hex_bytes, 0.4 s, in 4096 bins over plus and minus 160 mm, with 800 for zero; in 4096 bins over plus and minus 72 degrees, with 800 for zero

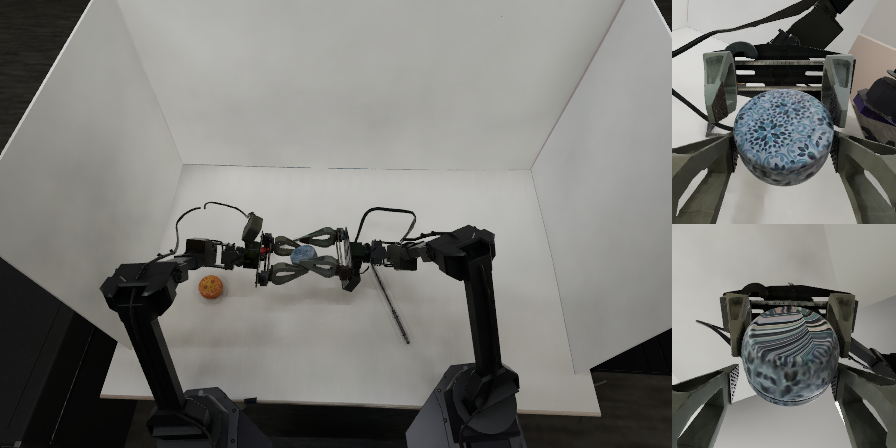R -92 855 454, -99 -16 -3, 8 -34 -94, 69. L -97 879 441, 98 19 1, 8 -35 -93, 63. Camera 1067, -2 85 53, 100 2 0

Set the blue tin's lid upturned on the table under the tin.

8018148117F97FE80008E7FF7FB7FF800800800574
